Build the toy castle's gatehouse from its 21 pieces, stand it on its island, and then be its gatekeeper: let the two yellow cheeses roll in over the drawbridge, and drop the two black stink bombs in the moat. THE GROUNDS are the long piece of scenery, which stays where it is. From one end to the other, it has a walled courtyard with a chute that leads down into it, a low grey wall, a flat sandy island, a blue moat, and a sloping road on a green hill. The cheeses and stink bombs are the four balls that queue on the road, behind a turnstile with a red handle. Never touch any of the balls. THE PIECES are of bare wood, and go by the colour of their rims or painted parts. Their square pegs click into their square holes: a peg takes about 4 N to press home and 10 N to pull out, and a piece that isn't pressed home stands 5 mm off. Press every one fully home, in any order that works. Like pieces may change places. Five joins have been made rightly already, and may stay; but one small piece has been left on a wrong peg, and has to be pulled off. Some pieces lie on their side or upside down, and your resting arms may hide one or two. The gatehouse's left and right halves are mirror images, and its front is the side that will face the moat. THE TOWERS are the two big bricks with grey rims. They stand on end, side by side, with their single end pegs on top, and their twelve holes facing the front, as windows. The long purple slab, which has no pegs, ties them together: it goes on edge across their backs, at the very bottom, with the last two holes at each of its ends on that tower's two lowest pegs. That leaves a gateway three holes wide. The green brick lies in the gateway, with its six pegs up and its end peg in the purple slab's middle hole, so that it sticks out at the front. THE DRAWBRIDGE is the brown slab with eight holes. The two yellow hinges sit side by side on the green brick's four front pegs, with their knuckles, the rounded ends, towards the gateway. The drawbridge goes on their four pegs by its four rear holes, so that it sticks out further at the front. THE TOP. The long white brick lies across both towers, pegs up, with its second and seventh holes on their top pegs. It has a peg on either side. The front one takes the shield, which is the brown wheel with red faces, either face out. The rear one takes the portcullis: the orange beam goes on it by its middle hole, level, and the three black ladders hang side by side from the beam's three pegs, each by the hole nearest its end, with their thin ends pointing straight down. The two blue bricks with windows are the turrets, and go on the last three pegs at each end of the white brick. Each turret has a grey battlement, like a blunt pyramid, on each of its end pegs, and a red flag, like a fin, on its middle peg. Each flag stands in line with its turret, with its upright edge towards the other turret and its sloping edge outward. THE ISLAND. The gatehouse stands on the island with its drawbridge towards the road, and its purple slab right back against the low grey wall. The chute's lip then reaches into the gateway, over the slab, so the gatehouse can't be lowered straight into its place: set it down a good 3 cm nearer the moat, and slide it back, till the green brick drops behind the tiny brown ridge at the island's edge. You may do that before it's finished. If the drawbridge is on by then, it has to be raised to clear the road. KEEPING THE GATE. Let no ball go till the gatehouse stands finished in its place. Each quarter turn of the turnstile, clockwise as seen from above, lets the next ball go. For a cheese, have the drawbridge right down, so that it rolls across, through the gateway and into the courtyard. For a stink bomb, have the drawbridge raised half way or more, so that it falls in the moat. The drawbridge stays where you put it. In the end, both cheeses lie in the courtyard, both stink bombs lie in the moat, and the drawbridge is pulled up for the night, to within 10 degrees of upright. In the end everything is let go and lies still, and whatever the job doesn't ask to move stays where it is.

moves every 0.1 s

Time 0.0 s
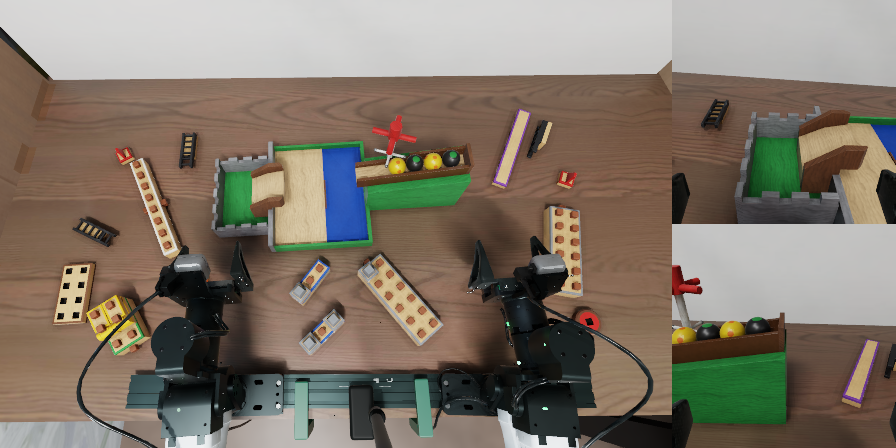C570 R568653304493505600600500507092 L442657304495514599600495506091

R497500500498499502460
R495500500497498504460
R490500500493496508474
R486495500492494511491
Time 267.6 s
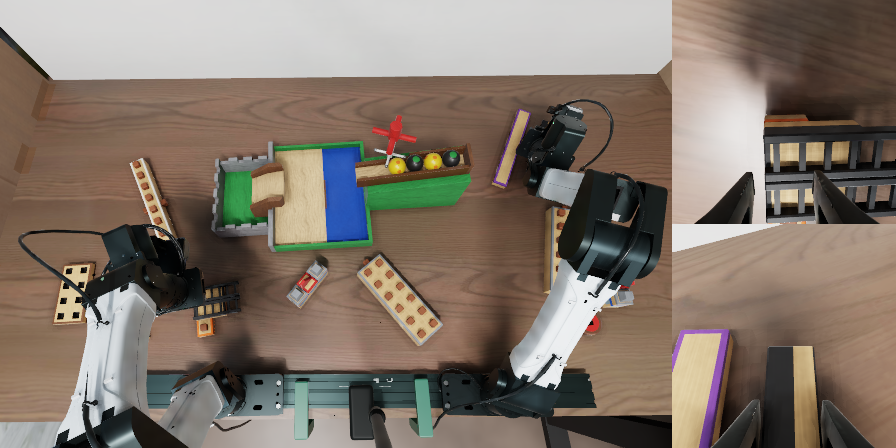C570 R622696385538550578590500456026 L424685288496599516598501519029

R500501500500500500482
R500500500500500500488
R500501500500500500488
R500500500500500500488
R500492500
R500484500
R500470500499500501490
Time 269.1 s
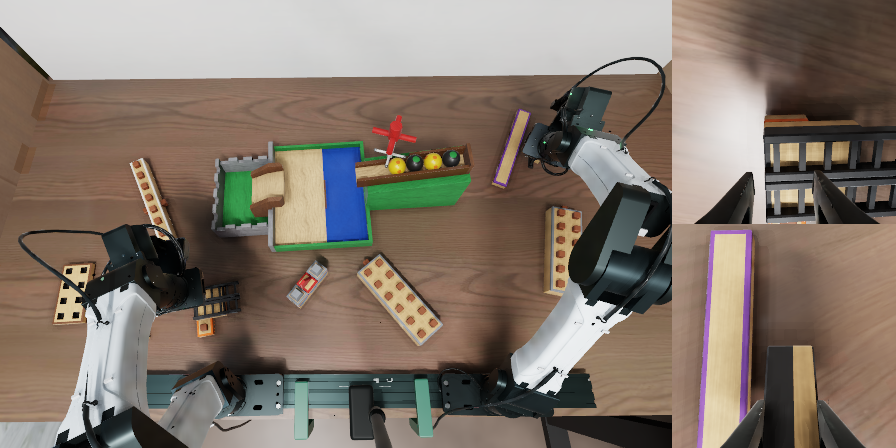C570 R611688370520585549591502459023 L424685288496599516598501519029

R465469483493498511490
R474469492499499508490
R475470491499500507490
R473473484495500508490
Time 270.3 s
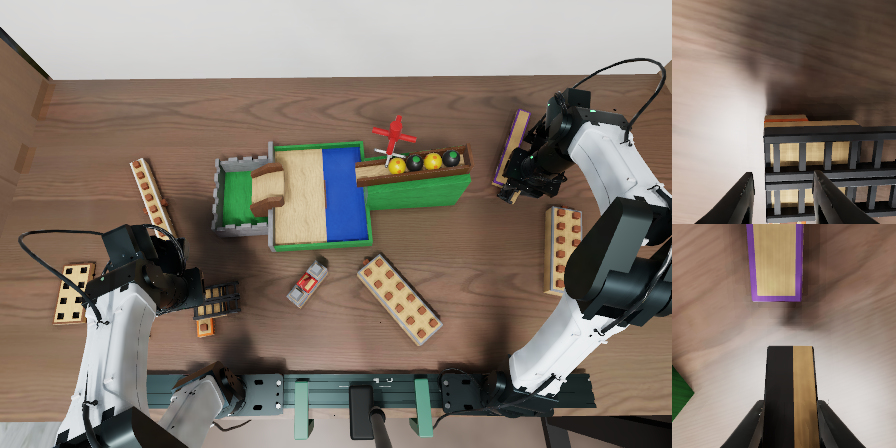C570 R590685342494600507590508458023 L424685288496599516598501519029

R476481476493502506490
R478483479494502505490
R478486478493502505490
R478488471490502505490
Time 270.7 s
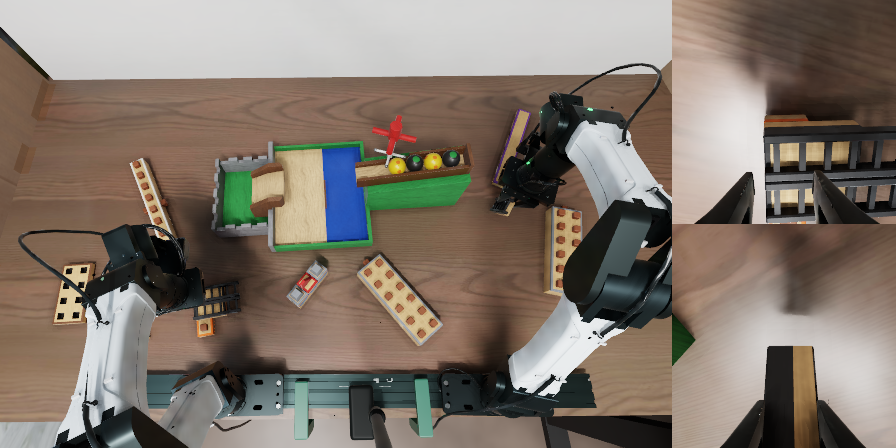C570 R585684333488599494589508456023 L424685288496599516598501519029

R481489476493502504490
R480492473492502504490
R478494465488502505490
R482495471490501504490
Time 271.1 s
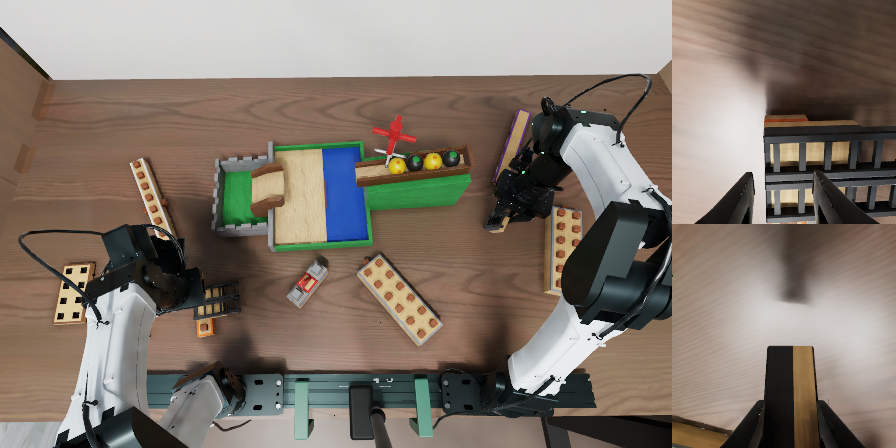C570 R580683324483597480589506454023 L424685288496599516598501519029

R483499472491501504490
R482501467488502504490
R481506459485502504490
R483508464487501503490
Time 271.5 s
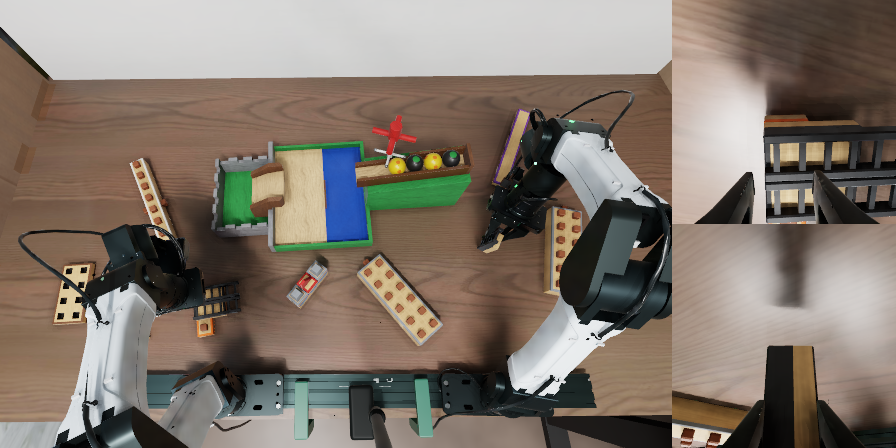C570 R576686314479592467588503453023 L424685288496599516598501519029

R486509468489501502490
R489505477493501501490
R491506482495501501490
R492508486496501500490
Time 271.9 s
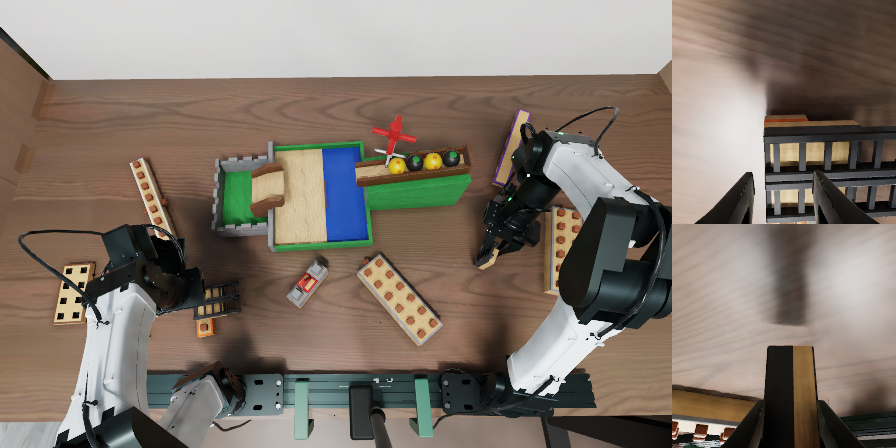C570 R574689307477588459588501453023 L424685288496599516598501519029

R492510487496501500490
R493510488497501500490
R493510489497501500490
R494510491497501500490
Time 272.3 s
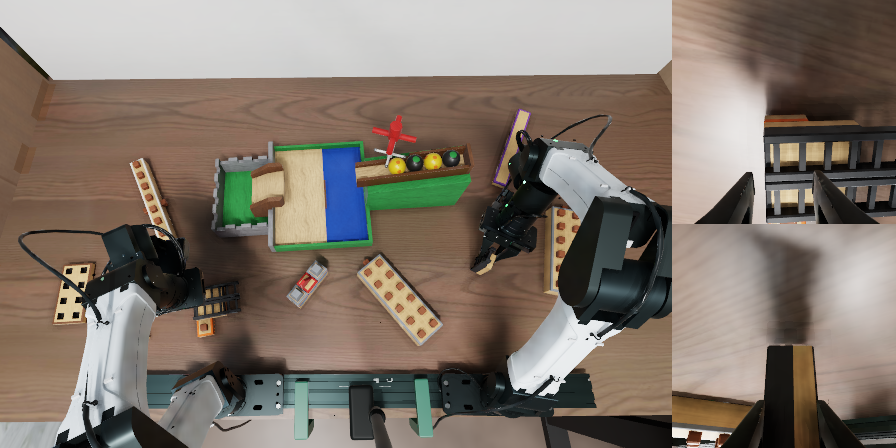C570 R573691305477588458588501453023 L424685288496599516598501519029

R494510492
R494511493497501500490
R494511492497501500490
R495508493497501500490
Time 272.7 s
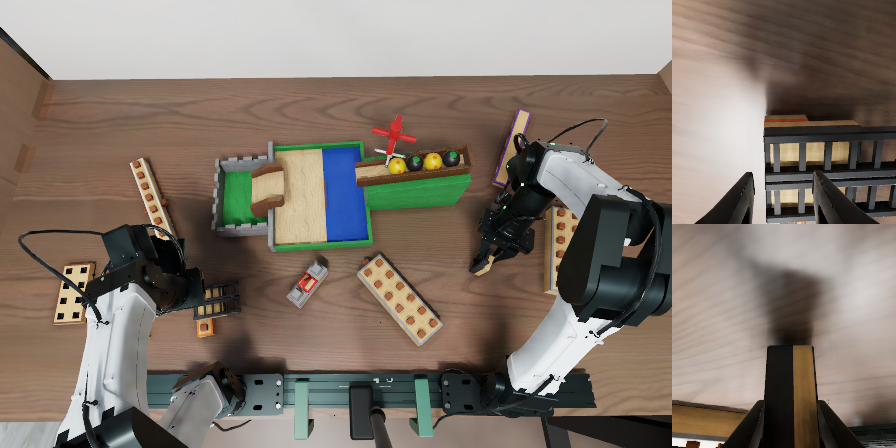C570 R573693305476588458588501453023 L424685288496599516598501519029

R495505492497501500490
R495504493
R495504493
R495504493
R495504493
R495504493
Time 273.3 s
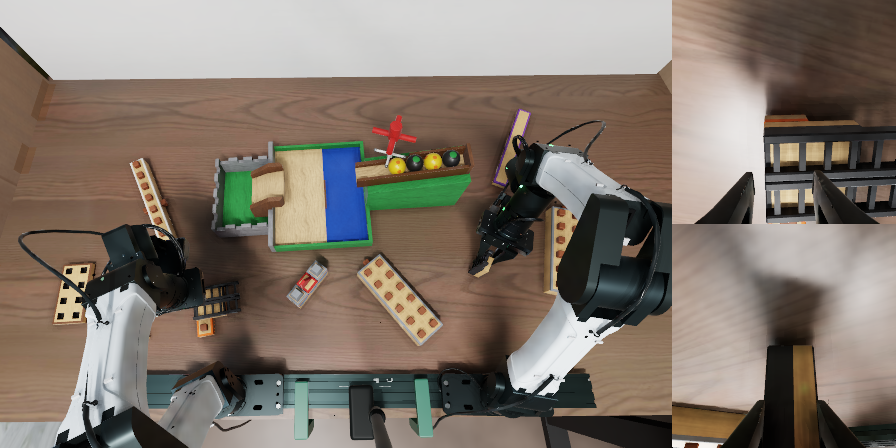C570 R573694305476587457588501452023 L424685288496599516598501519029

R496503495
R497502498
R498501499
hold
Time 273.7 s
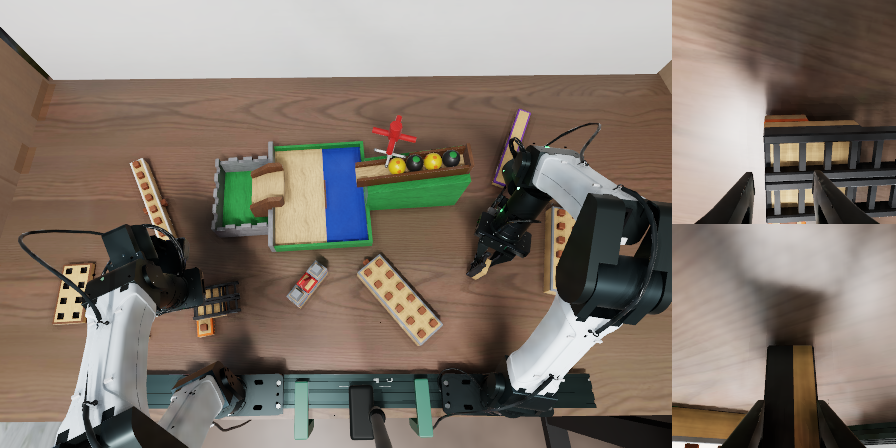C570 R572694304476587456588500452023 L424685288496599516598501519029

hold
hold
hold
R500500500500499500527
R500500500500499500527
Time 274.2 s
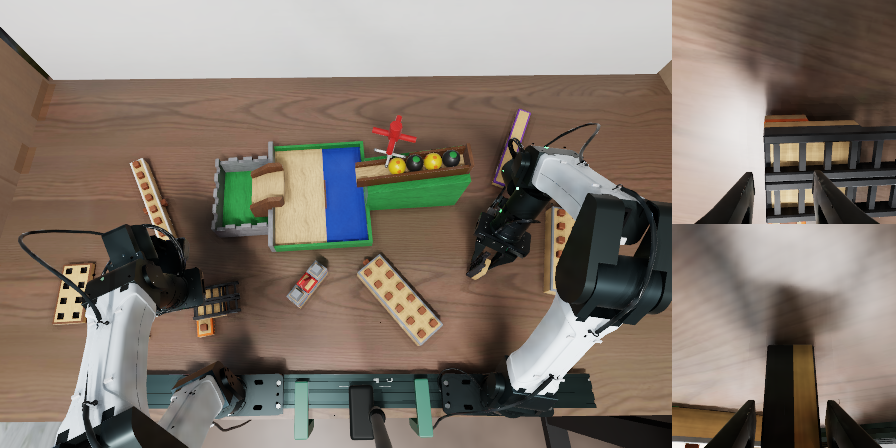C570 R572695304476587456588500452040 L424685288496599516598501519029

R500500500500500500517
hold
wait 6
R503492503
R505485507
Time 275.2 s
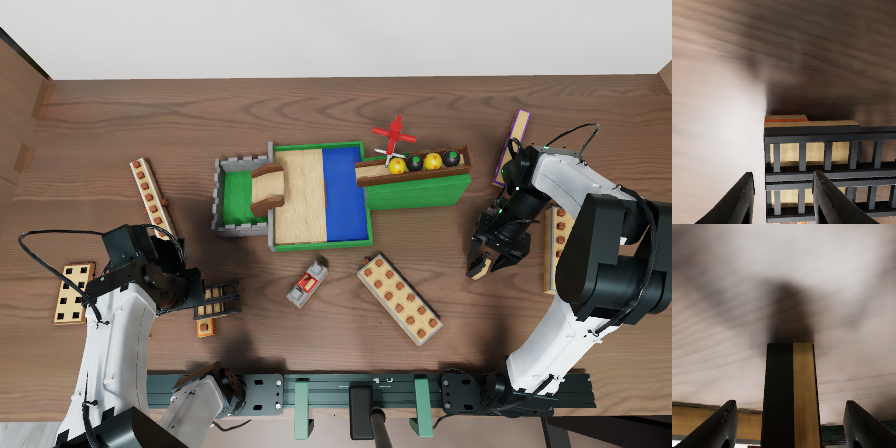C570 R572694303476586455588499452049 L424685288496599516598501519028

R507471517503501498500
R510462530508503497500
R508453534514500495508
R506446534519497493508
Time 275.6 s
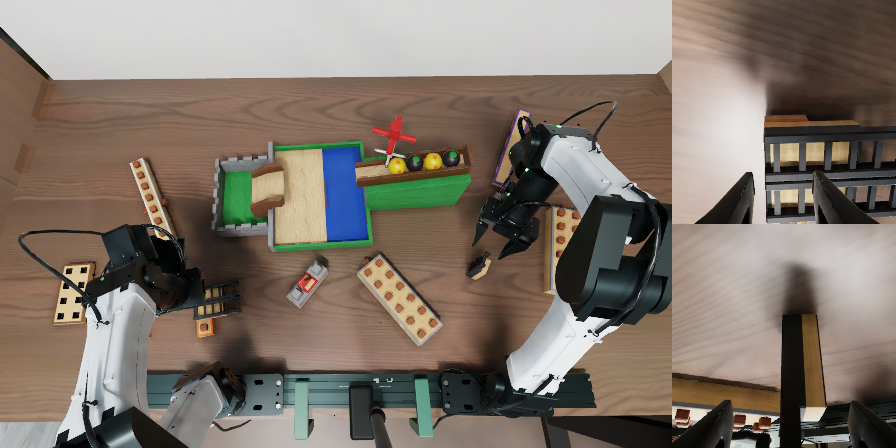C570 R573684309476588458587500451055 L424685288496599516598501519028

R503446527520490493500
R500448522521484493500
R499459514517479494500
R500466510514476494500
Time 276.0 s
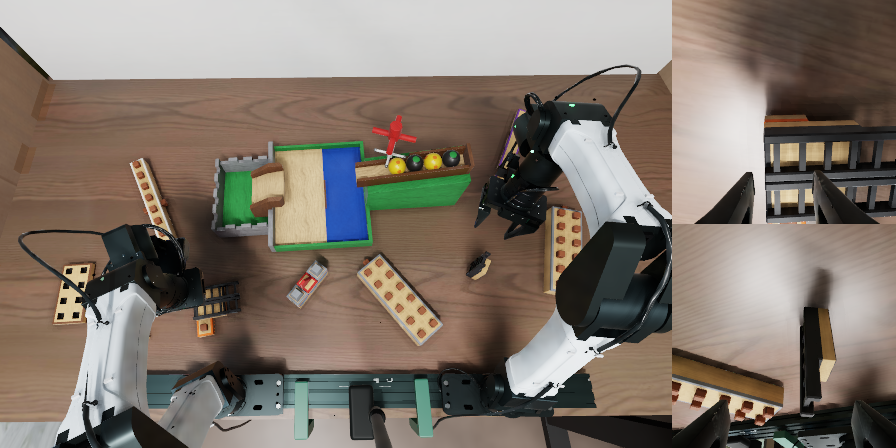C570 R571672315484594470593504463056 L424685288496599516598501519028

R501471507512474494500
R501473507512474494500
R501474506511474495500
R501475505510473495500
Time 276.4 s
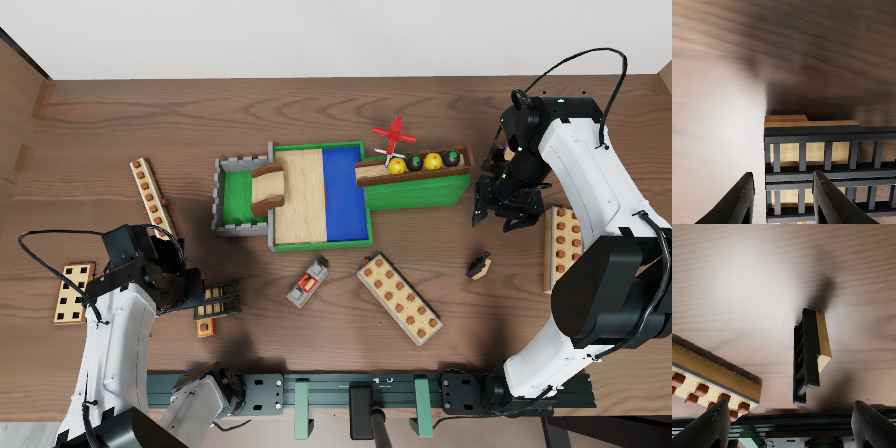C570 R568669315493596473599503486056 L424685288496599516598501519028

R501477504509472494500
R501478504509471494500
R501479503508471494500
R501481503507471494500
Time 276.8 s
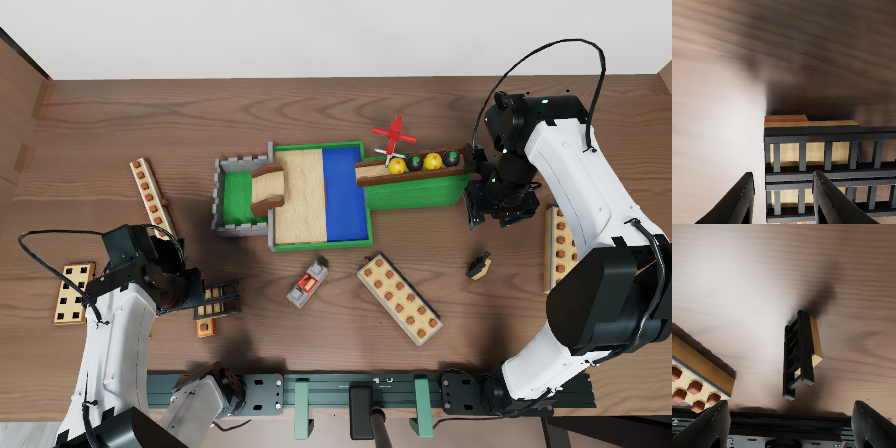C570 R566667315503597476599500512056 L424685288496599516598501519028

R501484502505470494500
R501487501504470494500
R501490499503471494500
R501492498502471494500
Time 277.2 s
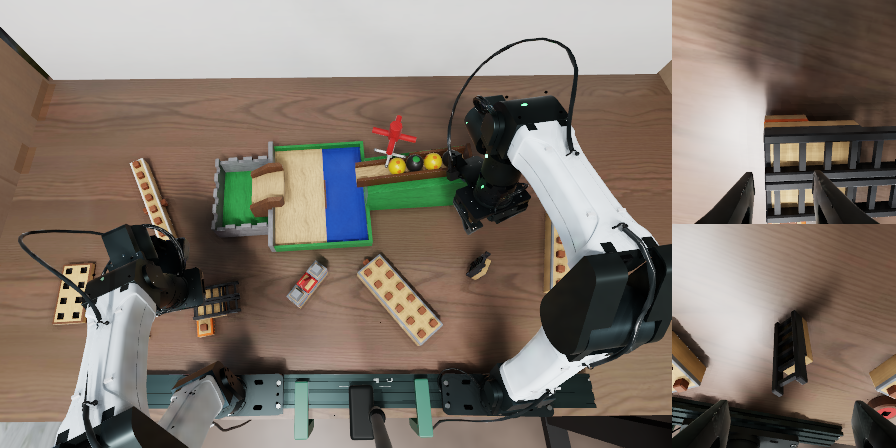C570 R564666315513597477592497539056 L424685288496599516598501519028

R502495497500472494500
R503497497500473494500
R503499496499475494500
R503501496498475493500
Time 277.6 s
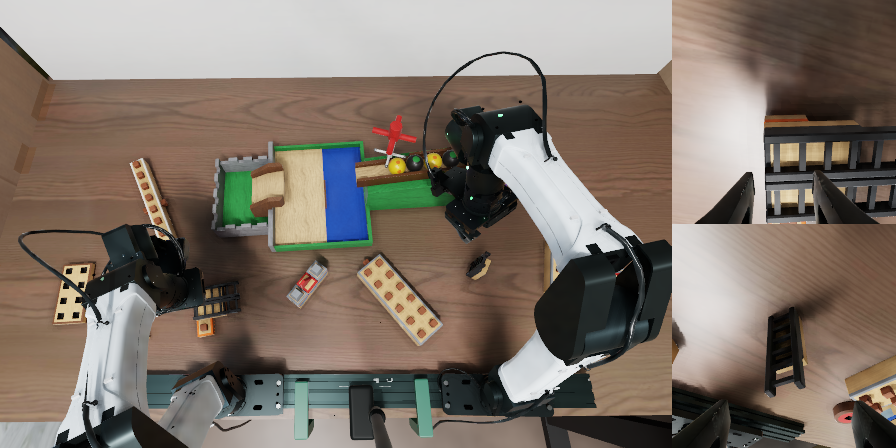C570 R562669313522595477580496560056 L424685288496599516598501519028

R503503495497476493500
R504506495496476493500
R505511493494477492500
R506513491493478492500
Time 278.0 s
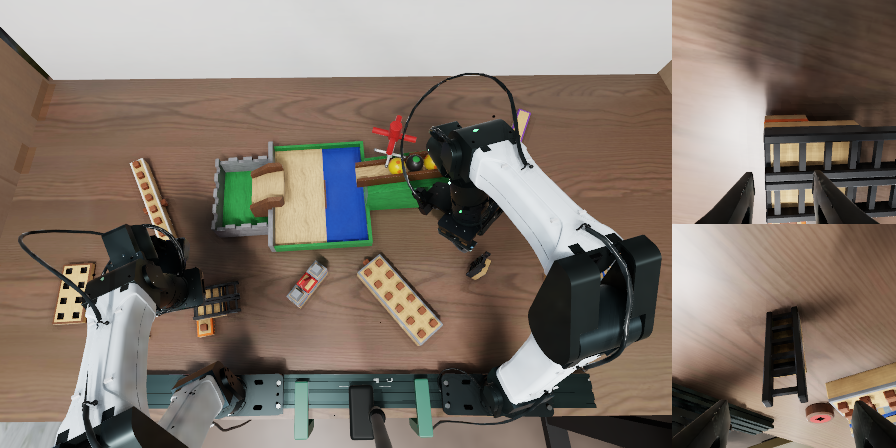C570 R561674310531592477565496576056 L424685288496599516598501519028

R506510494495483493500
R507510495495487494500
R507509496496489494500
R507510495495490494500
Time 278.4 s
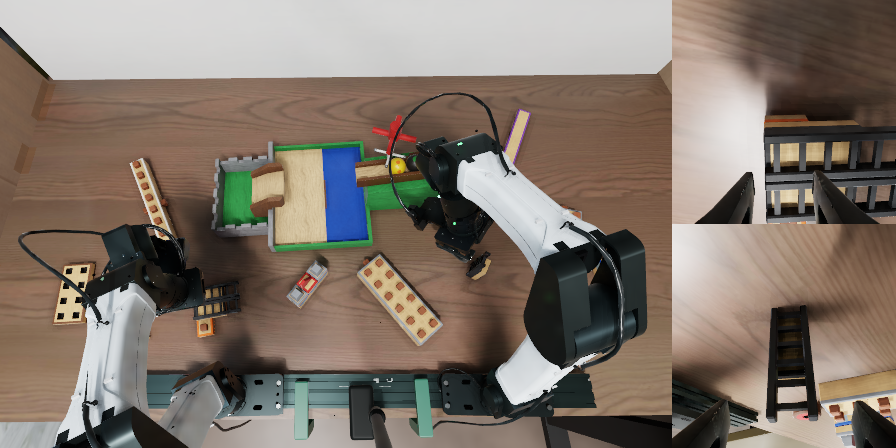C570 R562678307538590476556499583056 L424685288496599516598501519028

R507508496496491495500
R506505499497493496500
R506503500498494497500
R507504500499495497500
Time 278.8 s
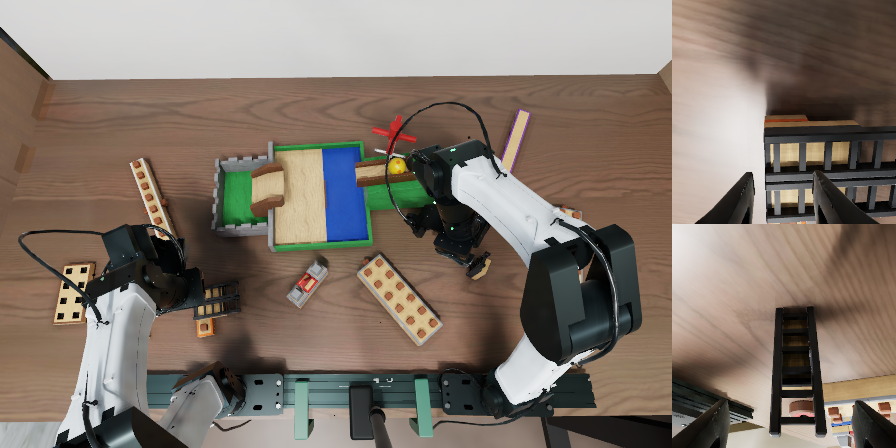C570 R562680306540588474553500585056 L424685288496599516598501519028

R507505499499495497500
R508506499499495497500
R507503500499496497500
R506500501499496497500
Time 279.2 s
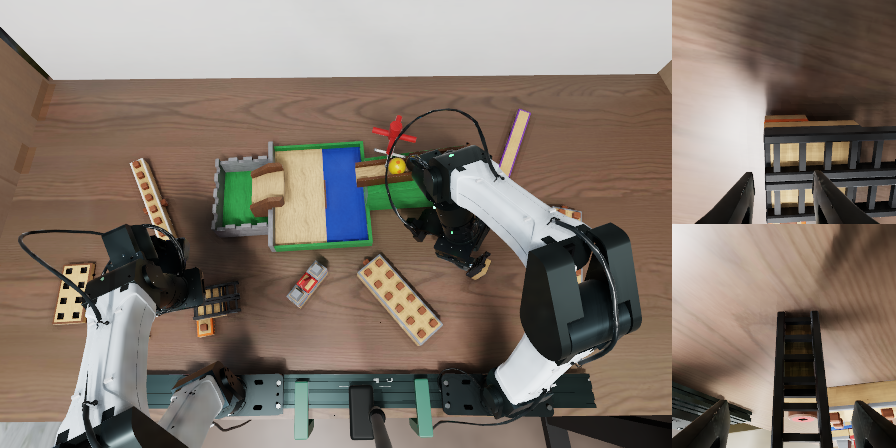C570 R563682305541588474552501585056 L424685288496599516598501519028

R505499502500496497500
R505498502500496497500
R505498502500496498500
R505498502500496498500
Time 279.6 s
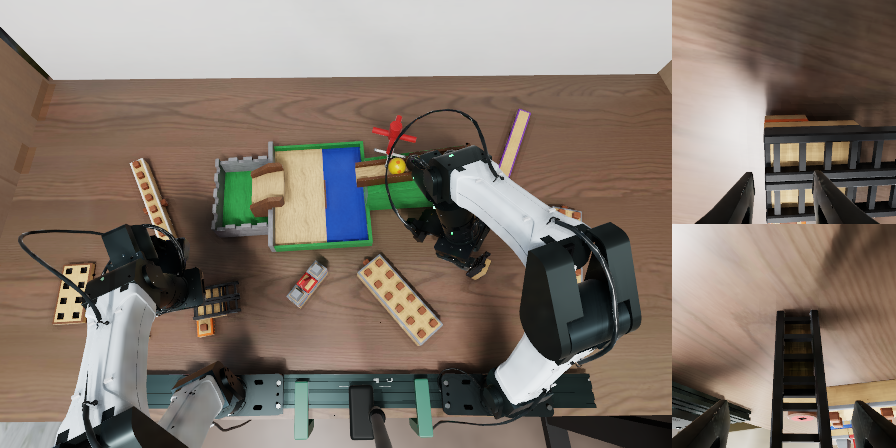C570 R563683305541587474552501585056 L424685288496599516598501519028

R504498502500497498500
R504498502500497498500
R504498502500497498500
R504498502500497498500
R504498502500497498500
R504498502500497498500
R504498502500497498500
R503498502
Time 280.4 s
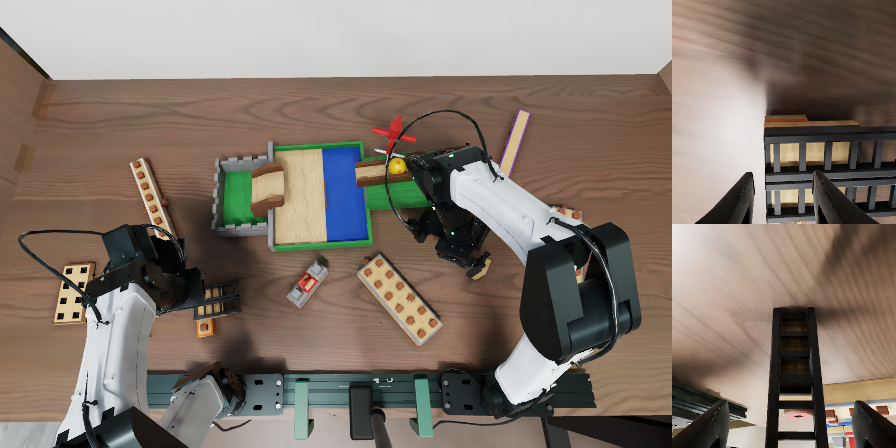C570 R564682305543587475550500586056 L424685288496599516598501519028

R502499501
hold
hold
R505507499
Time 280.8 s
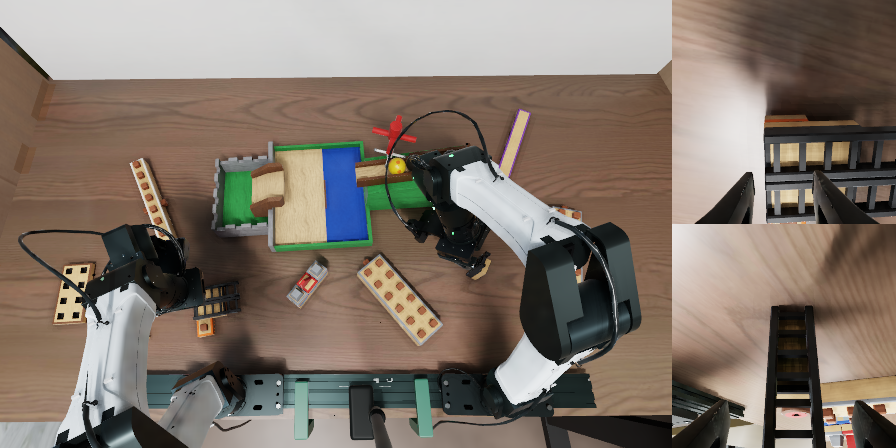C570 R564683305543587475550500587056 L424685288496599516598501519028

R508514497
R509514496
R510512496
R510511497
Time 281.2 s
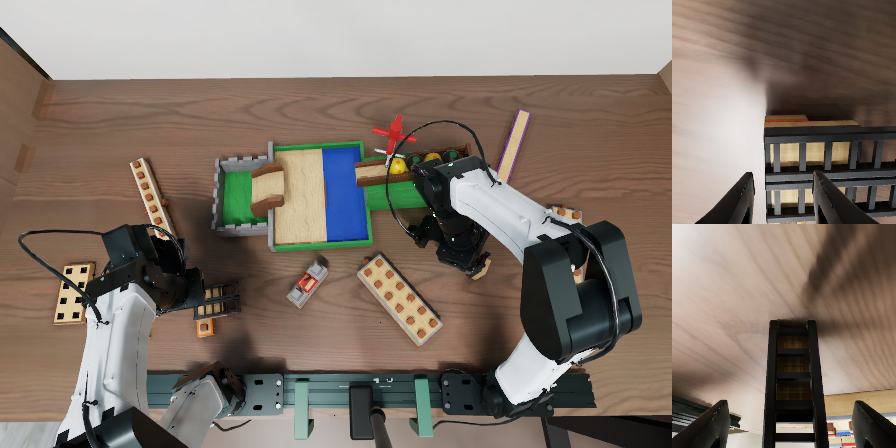C570 R566687304544587476548500588056 L424685288496599516598501519028

R510510496
R508508497
R507507498
R506505499
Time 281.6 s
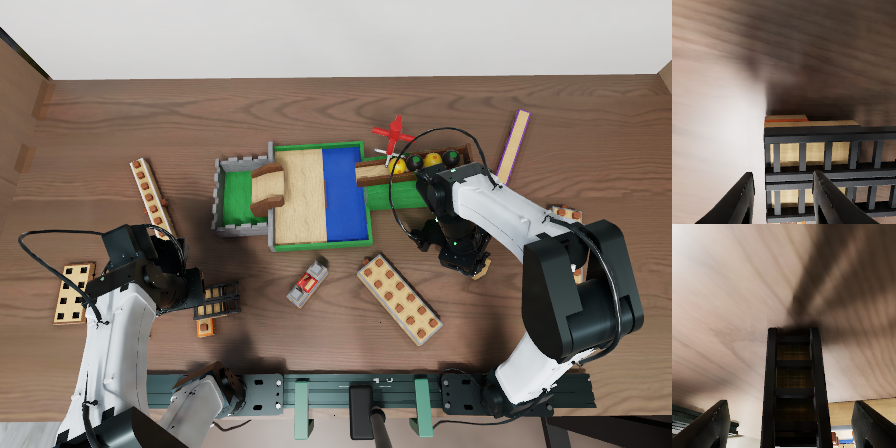C570 R567690303544587476548500588056 L424685288496599516598501519028

R507505498
R507506498
R507507498
R506504499
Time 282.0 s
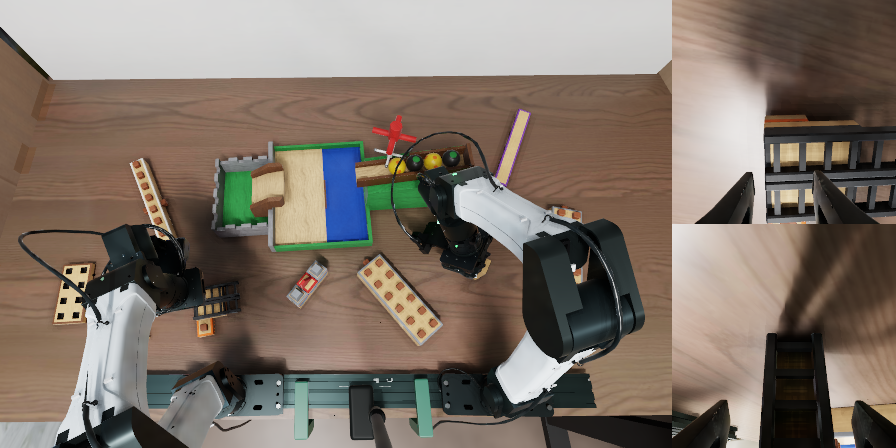C570 R568692302544587476548500588056 L424685288496599516598501519028

R505502499
R504501500
R503501500
R503501500
R503501500
R503501500
R503501500
R503501500
R503500500
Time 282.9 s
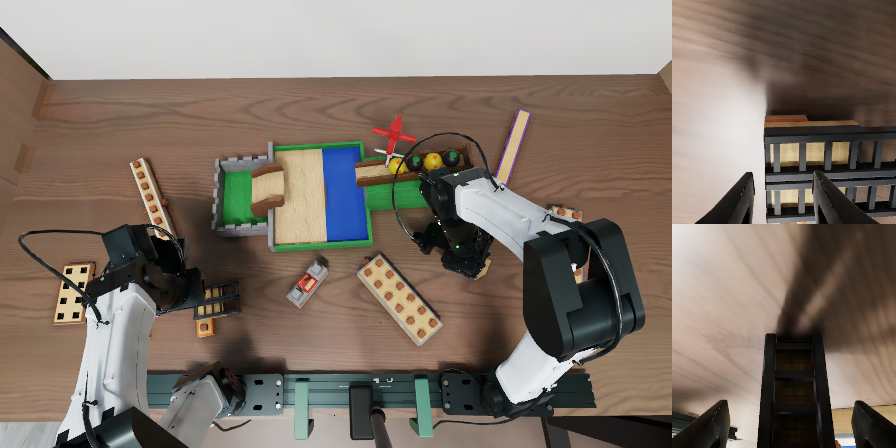C570 R569692302544587476548500587056 L424685288496599516598501519028

R502500500
hold
hold
R501500500500501500461
R501500500500501500461
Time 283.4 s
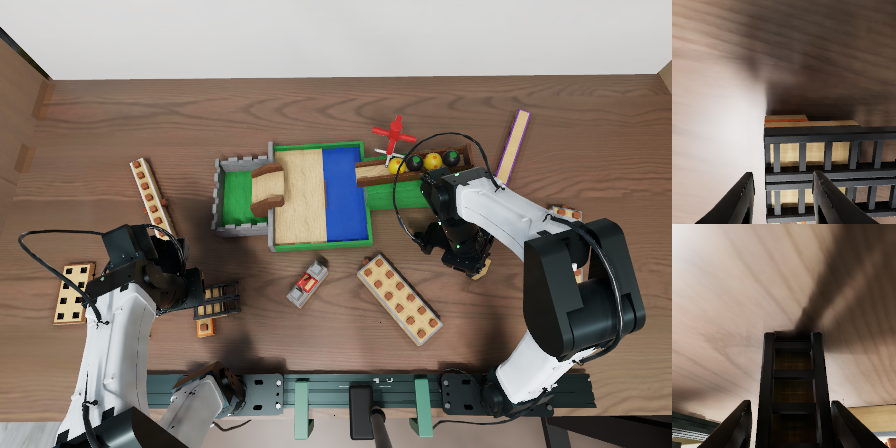C570 R569692302544587476549500587033 L424685288496599516598501519028

R501500500500501500482
R500500500500501500487
R500500500500500500487
R500500500500500500488
R500491501
R500482501
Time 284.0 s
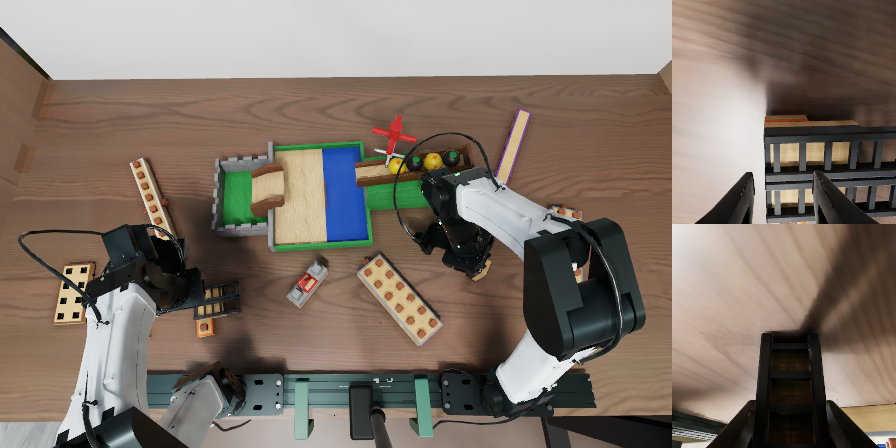C570 R570692301544586474549501587031 L424685288496599516598501519028

R498470506503499503490
R494460517508499507490
R490458523512500513490
R486462521513501518490
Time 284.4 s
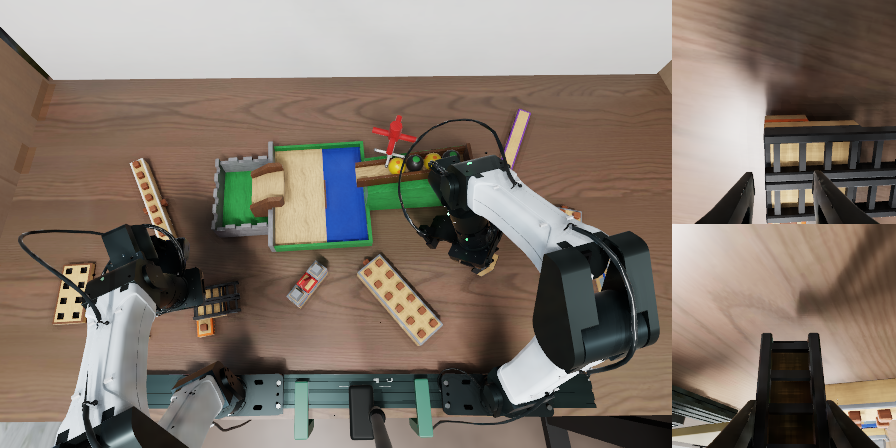C570 R570683304540588477549501587031 L424685288496599516598501519028

R483470516513502523490
R480475513512502526490
R478479515514502528490
R476481517515502528490
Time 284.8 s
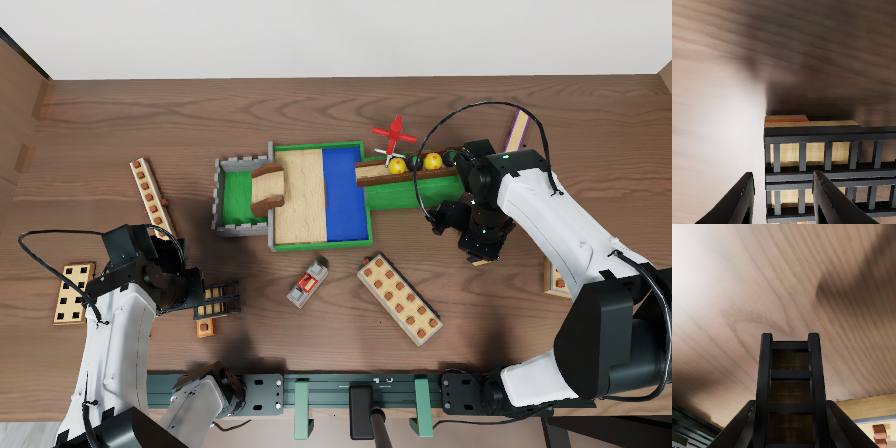C570 R567678307520597486552501586031 L424685288496599516598501519028

R475483516515501528490
R475485513515500528490
R476487511514499528490
R477487510514498528490
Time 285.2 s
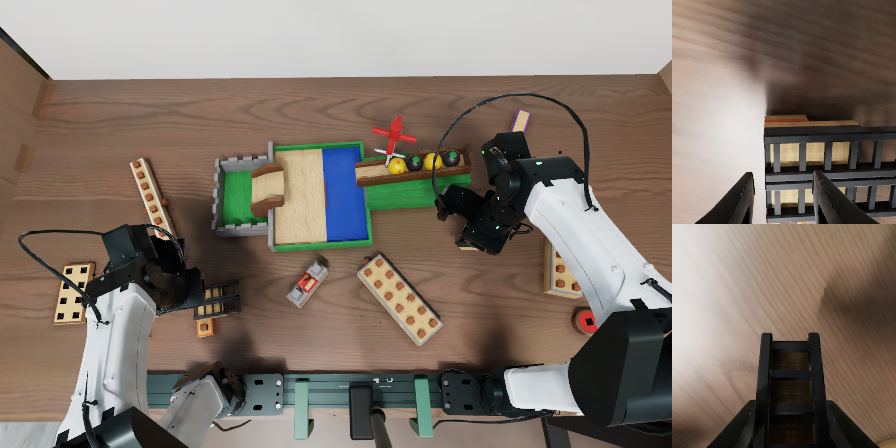C570 R563676313497600502554500584031 L424685288496599516598501519028

R477486511516497527490
R476485512517497527490
R477484512517496526490
R478484512517496526490
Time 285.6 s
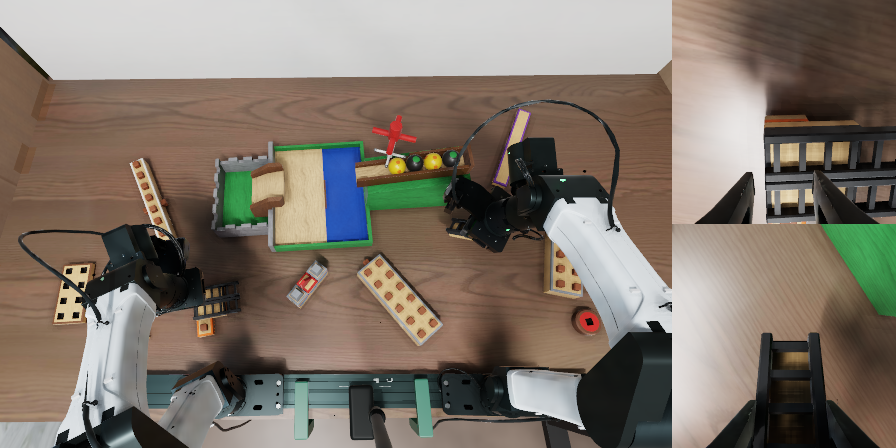C570 R560675318475595519554497584031 L424685288496599516598501519028

R480485510518495526490
R480485509519495526490
R481487507519494525490
R481488505519494525490
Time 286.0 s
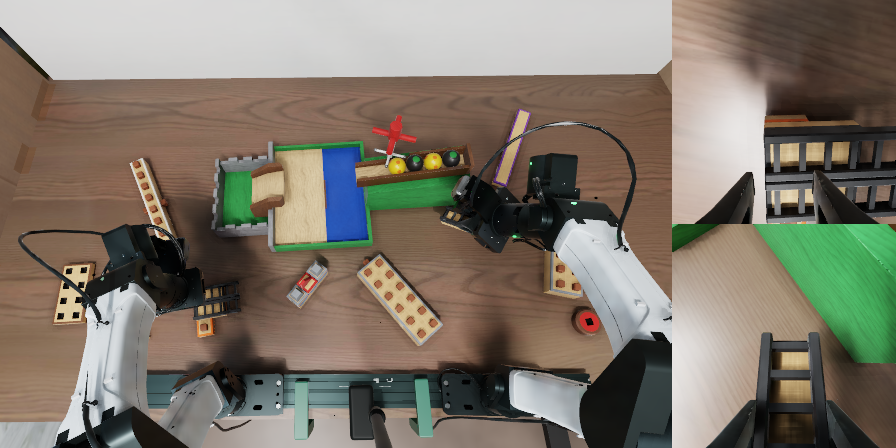C570 R559676323457582537554491584031 L424685288496599516598501519028

R482494500518494525490
R483499495518494526490
R482509485514494525490
R482515478510495524490
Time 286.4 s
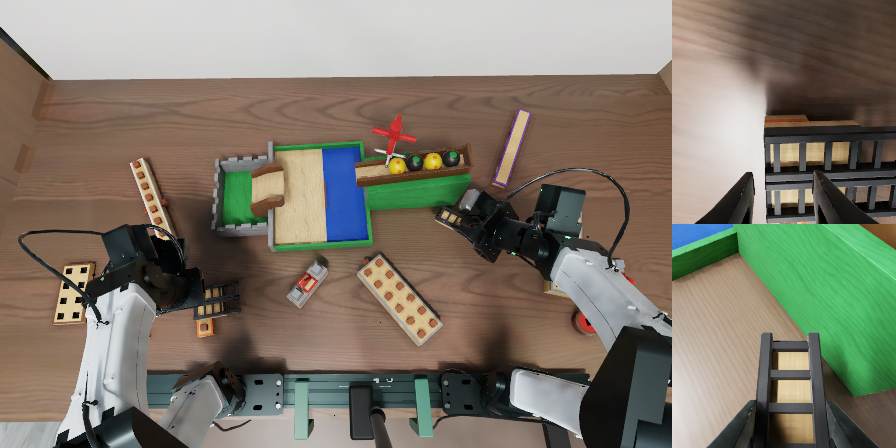C570 R557681322442564551555484582031 L424685288496599516598501519028

R482511480505495520490
R483514478499497517490
R485513479497498515490
R486514478495499514490
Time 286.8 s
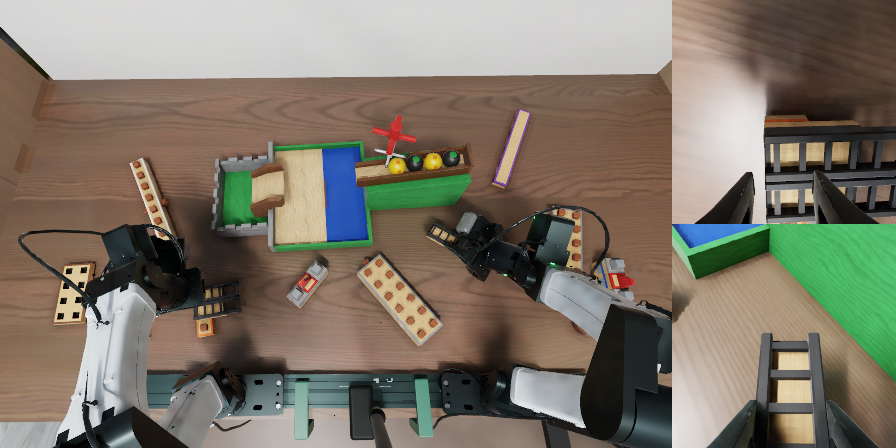C570 R554689316435556551555490583031 L424685288496599516598501519028

R488511482496500513490
R490508488497500511490
R491506491497500509490
R492505493497499508490
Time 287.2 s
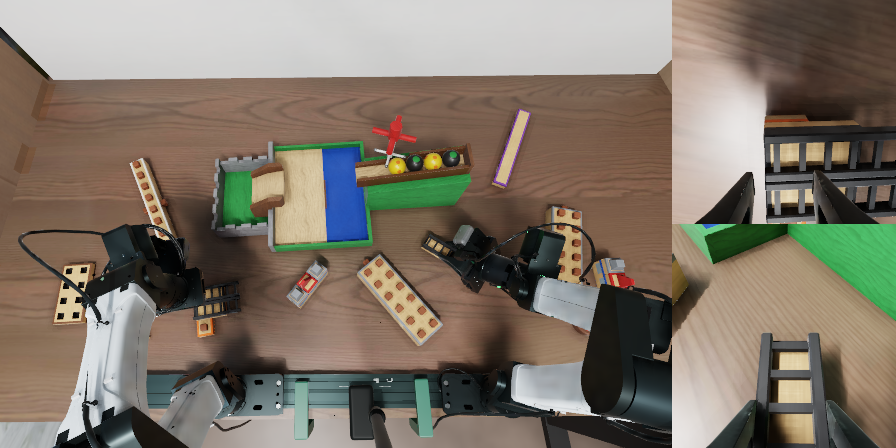C570 R553695312433555550557495582031 L424685288496599516598501519028

R493502494498499508490
R493501495499499507490
R494498496500499507490
R494498497499499506490
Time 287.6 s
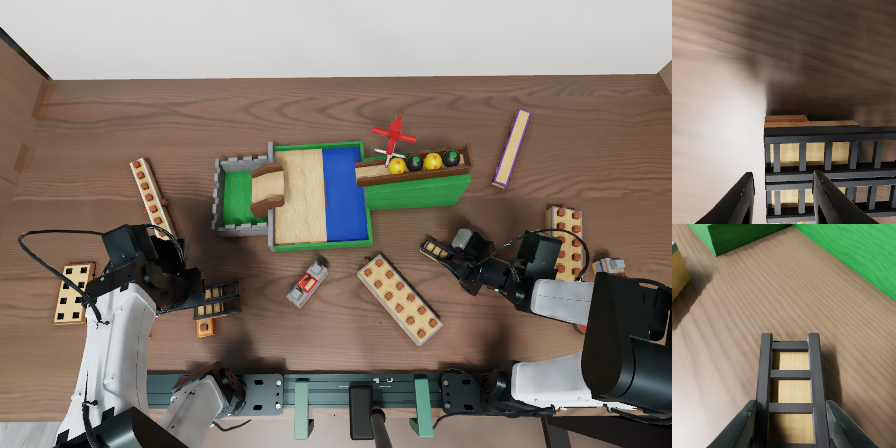C570 R553697311432554550557496582031 L424685288496599516598501519028

R494501497499499506490
R495503497499499505490
R495503497498500505490
R496502496497500504490
